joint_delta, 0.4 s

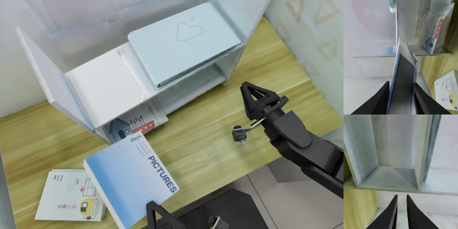R joints -1 30 27 -98 62 0 21, 454 -221 197, 99 10 -9, 9 2 100, 13. L joints -14 -18 -44 121 -83 -11 -54, 299 96 241, 99 10 -8, -8 -2 -100, 34. Camera 310 53 704, 30 -14 -94, -43 -90 0

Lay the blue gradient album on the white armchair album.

R477473517486521513520501 L466457548458537538497466
